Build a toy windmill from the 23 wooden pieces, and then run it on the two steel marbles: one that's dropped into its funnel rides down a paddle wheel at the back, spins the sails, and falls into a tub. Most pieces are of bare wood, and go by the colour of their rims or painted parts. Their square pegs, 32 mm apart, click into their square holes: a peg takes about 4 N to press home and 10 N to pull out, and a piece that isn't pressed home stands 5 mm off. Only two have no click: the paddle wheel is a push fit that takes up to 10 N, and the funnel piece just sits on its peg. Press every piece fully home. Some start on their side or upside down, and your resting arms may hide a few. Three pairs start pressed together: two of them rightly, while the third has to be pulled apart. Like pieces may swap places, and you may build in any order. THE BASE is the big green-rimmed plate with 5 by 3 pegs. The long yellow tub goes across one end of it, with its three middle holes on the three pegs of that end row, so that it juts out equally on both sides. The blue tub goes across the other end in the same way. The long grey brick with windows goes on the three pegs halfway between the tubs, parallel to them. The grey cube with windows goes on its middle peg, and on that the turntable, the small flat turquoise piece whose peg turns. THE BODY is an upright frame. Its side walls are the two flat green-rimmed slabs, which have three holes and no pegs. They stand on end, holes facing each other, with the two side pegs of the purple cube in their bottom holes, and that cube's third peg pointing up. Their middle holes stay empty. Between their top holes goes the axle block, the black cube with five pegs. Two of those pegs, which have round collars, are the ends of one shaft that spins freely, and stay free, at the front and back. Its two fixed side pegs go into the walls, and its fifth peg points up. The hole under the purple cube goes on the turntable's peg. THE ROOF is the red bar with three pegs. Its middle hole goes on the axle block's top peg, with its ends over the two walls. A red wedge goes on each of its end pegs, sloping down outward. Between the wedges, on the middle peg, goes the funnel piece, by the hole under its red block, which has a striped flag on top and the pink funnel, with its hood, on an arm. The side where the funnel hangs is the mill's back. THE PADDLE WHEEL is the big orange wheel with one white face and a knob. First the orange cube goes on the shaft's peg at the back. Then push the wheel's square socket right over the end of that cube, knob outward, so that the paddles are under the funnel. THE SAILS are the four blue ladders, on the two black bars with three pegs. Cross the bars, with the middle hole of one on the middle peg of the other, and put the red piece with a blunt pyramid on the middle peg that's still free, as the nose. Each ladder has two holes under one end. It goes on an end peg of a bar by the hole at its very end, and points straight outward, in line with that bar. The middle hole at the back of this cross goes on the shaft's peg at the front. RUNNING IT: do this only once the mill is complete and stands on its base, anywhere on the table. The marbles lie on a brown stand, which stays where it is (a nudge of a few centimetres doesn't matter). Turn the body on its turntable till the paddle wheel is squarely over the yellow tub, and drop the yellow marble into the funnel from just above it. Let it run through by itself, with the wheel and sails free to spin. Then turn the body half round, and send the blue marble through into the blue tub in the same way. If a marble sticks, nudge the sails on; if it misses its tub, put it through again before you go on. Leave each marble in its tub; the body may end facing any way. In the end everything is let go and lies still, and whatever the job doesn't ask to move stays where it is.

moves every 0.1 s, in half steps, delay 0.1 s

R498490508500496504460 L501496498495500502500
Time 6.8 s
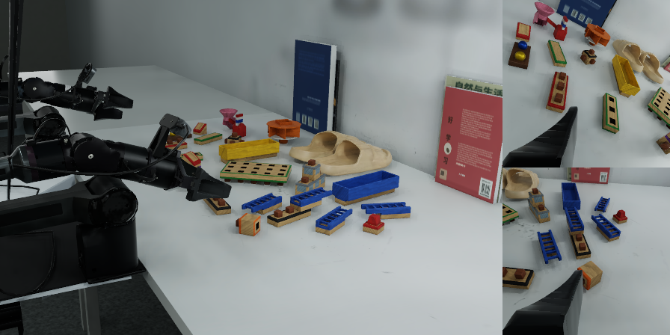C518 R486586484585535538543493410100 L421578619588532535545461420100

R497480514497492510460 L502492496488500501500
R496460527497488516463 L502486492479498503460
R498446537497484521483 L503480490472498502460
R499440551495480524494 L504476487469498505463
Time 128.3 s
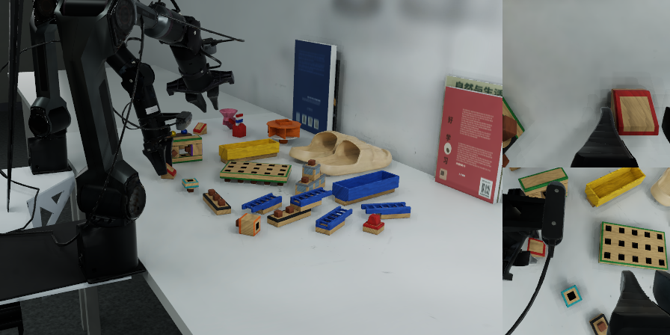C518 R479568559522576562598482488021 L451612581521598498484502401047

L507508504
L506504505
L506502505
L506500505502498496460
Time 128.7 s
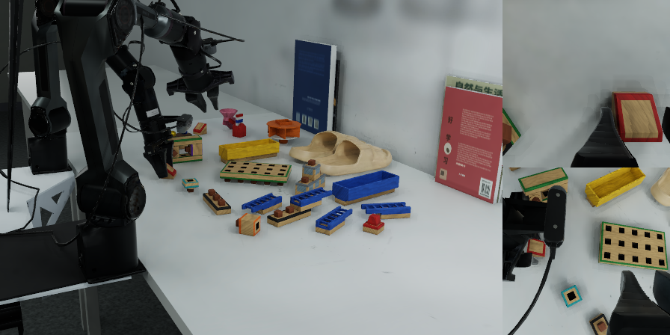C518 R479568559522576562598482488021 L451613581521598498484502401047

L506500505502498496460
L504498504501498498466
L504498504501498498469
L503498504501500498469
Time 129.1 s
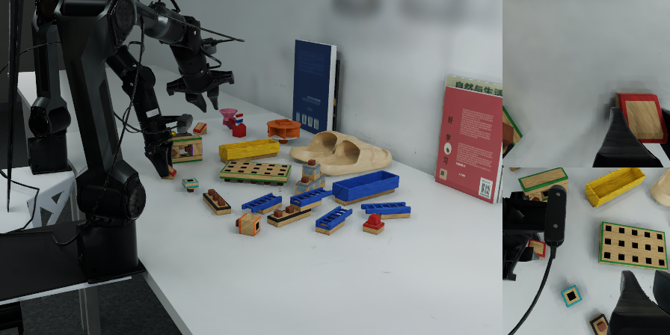C518 R479568559522576562598482488021 L451613581522598499485502401030

L504498502501500498469
hold
hold
hold
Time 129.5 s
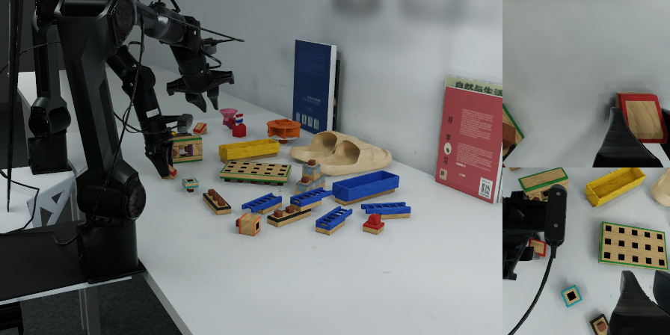C518 R479568559522576562598482488021 L452613581522597499485503401030

hold
L501486503
L501470507500498500490
L504452524500492500490
L506438541500488500490
L507422563500482500490
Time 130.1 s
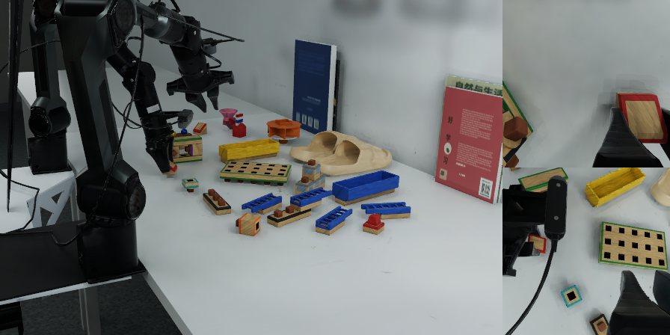C518 R479568559522576562598482488021 L452609584522597501487504401030

L502414577500478500490
L496412589497474501490
L493418597497472501490
L492438594497474501490
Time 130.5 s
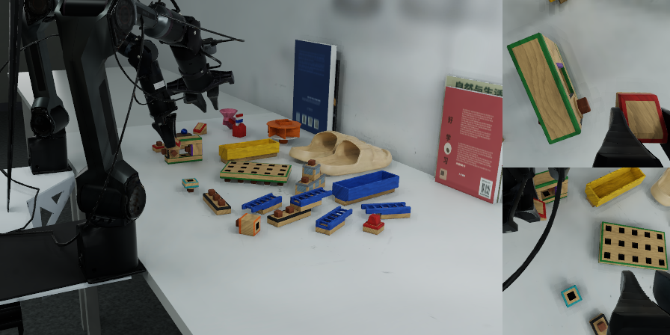C518 R479568559522576562598482488021 L453595600522597505503504400030

L492456588497476501490
L494468580496478500490
L495480578496478498490
L497488579496478498490
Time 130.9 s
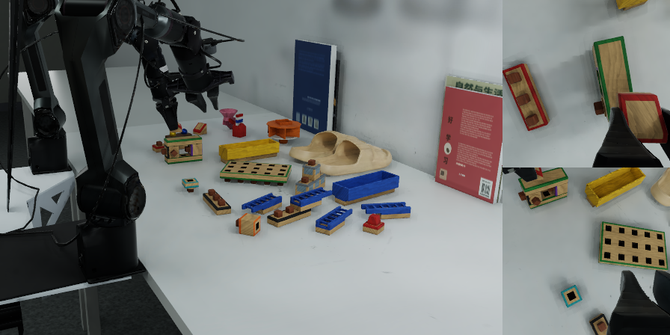C518 R479568559522576562598482488021 L452591616521598508518504402030

L498492577496478498490
L500502578497478501490
L500508578497476501490
L500512576496478498490
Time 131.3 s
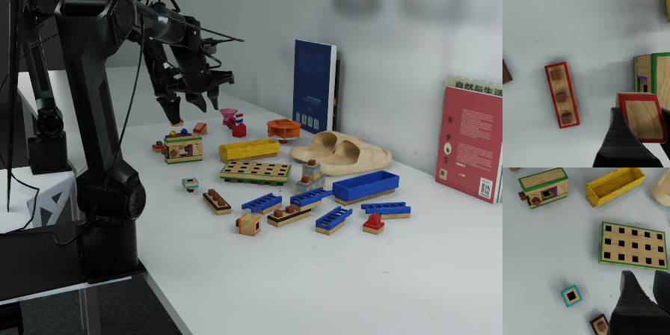C518 R479568559522576562598482488021 L451591630519598510531504405030

L503518575497478496490
L506520570497482496490
L508520562499484497490
L507516548499488497490
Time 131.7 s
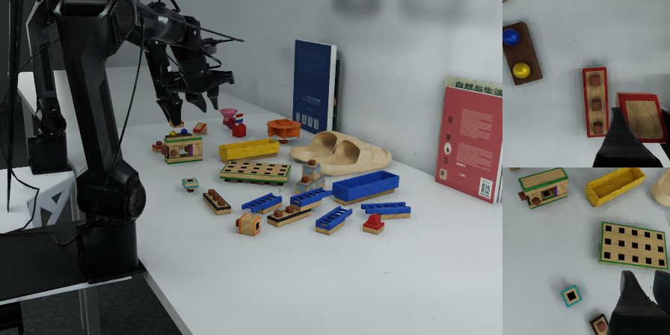C518 R479568559522576562598482488021 L450595641517598511542503409030

L507516535500490496490
L507516526500494496490
L508516520498496495490
L505516513497496496490
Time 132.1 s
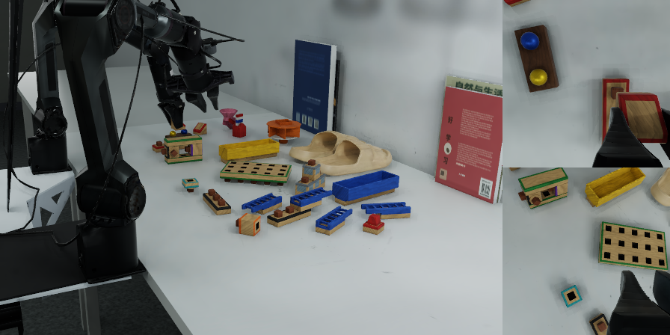C518 R479568559522576562598482488021 L450599647517598513547503412031

L502516510
L502516505
L502518501
L501518498
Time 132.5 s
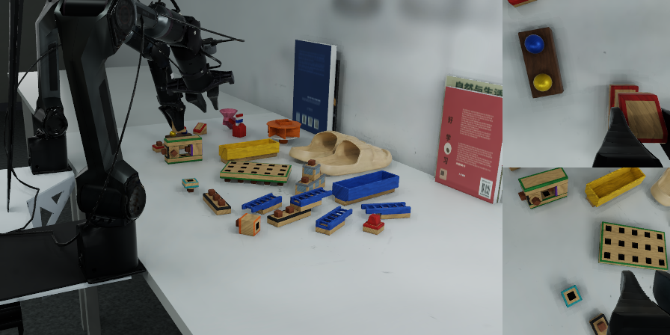C518 R479568559522576562598482488021 L450601649518598513548503412031

L502514496
L502508496
L502504496
L502502496
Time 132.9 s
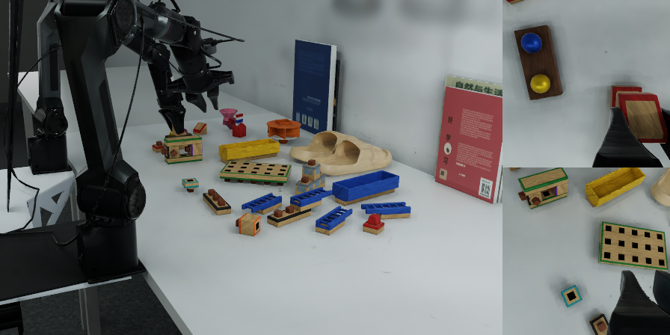C518 R479568559522576562598482488021 L450603649518598513548503412031

L502502496
L502502496
hold
hold
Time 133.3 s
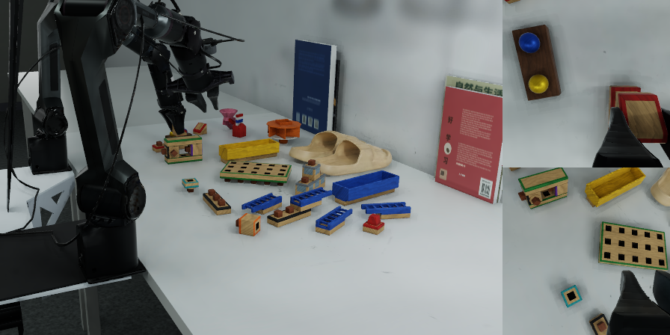C518 R479568559522576562598482488021 L450603649518598512548502412031

hold
hold
L498504499
L500508500
L499508502
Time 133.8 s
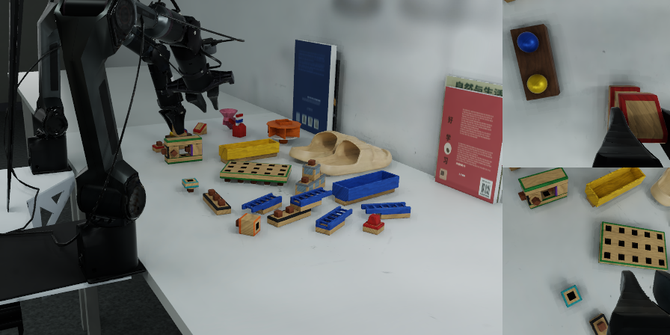C518 R479568559522576562598482488021 L450604648518598512548502412031

L499508502
L500506500
L500506500
hold
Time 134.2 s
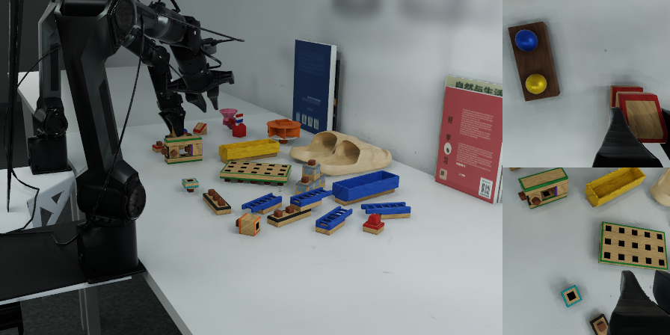C518 R479568559522576562598482488021 L450605649518598512548502412031

hold
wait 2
L500500500499500502490
L499502497
L498504499
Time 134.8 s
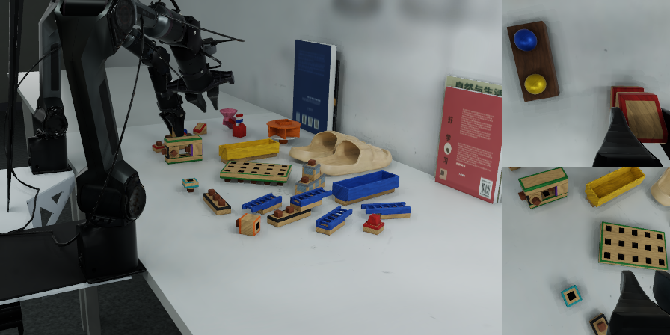C518 R479568559522576562598482488021 L450605649518598512548502412031

L500504500
L500506500
L500506500
L500506500
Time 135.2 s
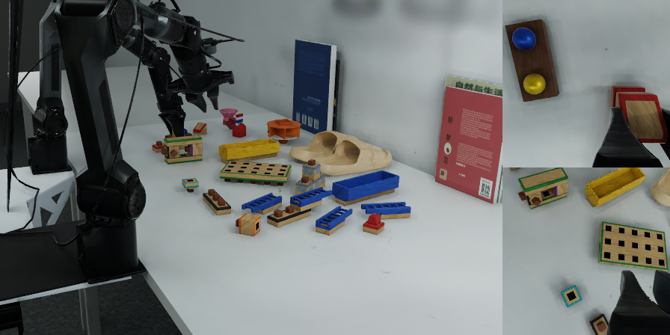C518 R479568559522576562598482488021 L450606649518598511548501412031

L500508500
L494518495497500505490
L487526489496500509490
L480536486494500513490
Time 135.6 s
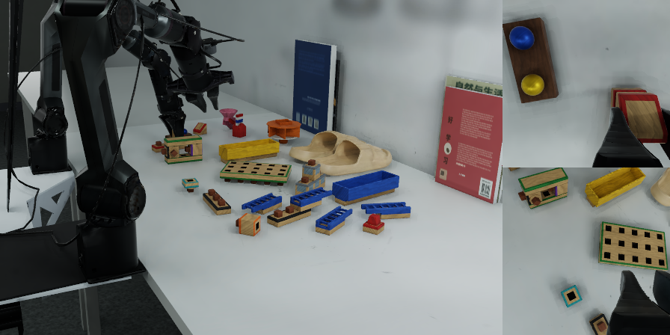C518 R479568559522576562598482488021 L450607649517598511548501412031

L473542482491502513490
L471542481490500515490
L473534482493502514490
L473534482491500513490
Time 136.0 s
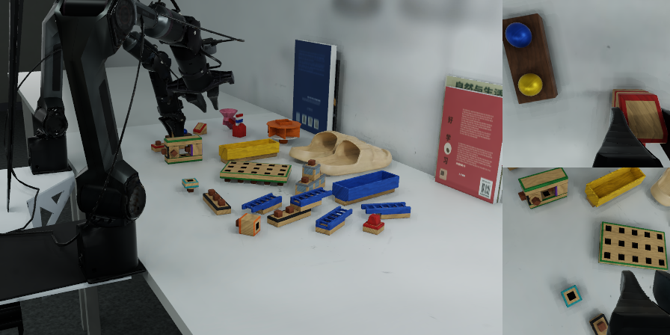C518 R479568559522576562598482488021 L450609648517598511548501412030

L490514493497500505490
L505494503504500497490
L504498502
hold
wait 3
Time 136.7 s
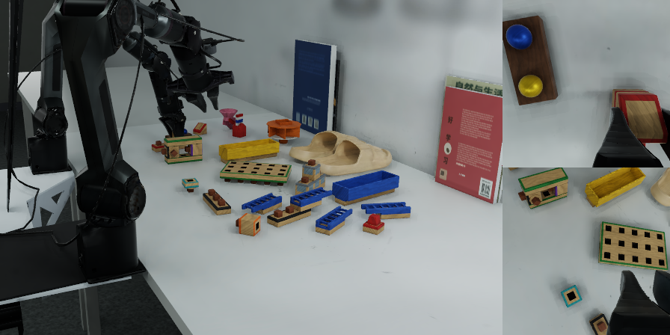C518 R479568559522576562598482488021 L450609649517598511548501412030

R502504492494496499500 L500500500500500500514
R504510487491494496500 L500500500500500500509
R507518477484488492527 L500500500500502500507
R511524468478486489527
R513532455470480488515 L496482498
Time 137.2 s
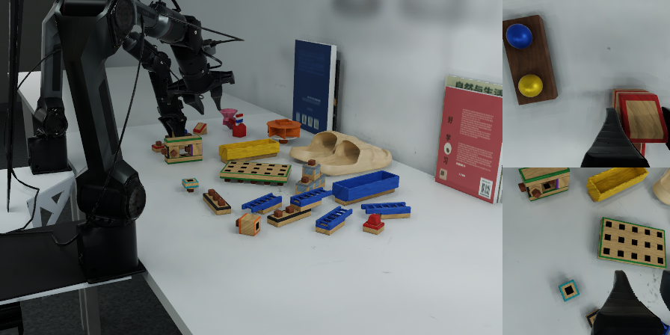C518 R480569557521578558597478494046 L450609649517598511549501413040

R513538446464476487500 L493466496
R514542440461472485500 L490440502500498500500
R513542437461470485500 L493420510500496500500
R513540442464472487500 L510426538501490498500
